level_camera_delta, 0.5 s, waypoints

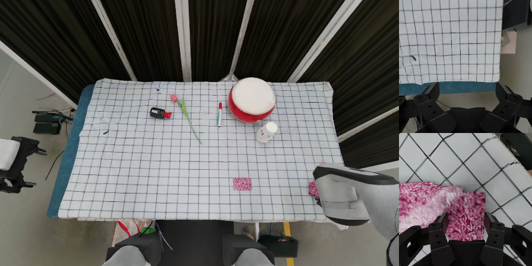R 562 836 43, 11 98 15, -66 18 -73, 52. L -483 555 101, 1 100 -1, -4 -1 -100, 85. Camera 877, 1 93 37, 100 -2 0

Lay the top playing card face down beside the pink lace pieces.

R435488503499477501490
